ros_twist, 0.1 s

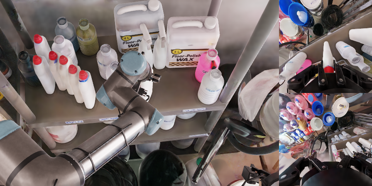R 379 -318 532, 50 1 -87, -3 100 0, 88. L 692 112 244, 33 -4 -94, 9 100 0, 37. Camera 86 -46 1546, 38 11 -92, 28 -96 0

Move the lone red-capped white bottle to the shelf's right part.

right_twist: {linear: {x: 0.000, y: 0.000, z: 0.000}, angular: {x: 0.00, y: 0.00, z: 0.00}}
right_gripper: {position: 0.088}
left_twist: {linear: {x: -0.003, y: 0.002, z: 0.007}, angular: {x: 0.03, y: -0.01, z: -0.02}}
left_gripper: {position: 0.000}
